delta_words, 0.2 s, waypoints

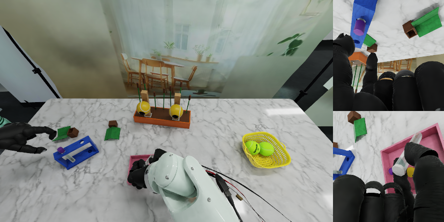R -71 528 215, 15 69 71, 88 -42 23, 11, tips 11 -130 195, 5 -153 185, -10 -130 105, 7 -131 92, 23 -123 99. L -436 454 251, 48 88 1, -1 0 100, 35, tips -29 123 207, -33 171 192, -21 130 100, -12 126 85, 11 123 92. Camera 611, 0 74 68, 100 0 0

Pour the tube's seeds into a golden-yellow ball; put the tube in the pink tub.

R left 1 down 9 near 2 tipaway 0 close 11t500499500i500500500 L right 0 tipaway 0 open 1t500500500i500500500l500500500
